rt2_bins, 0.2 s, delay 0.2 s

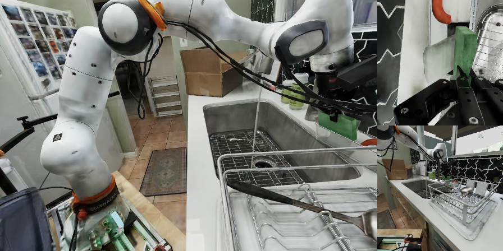R 596 -504 361, 25 -20 -95, -79 53 -31, 6. Camera -52 -550 626, 60 67 -43, 70 -70 -12

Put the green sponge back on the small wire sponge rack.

0 128 128 123 128 128 128 255
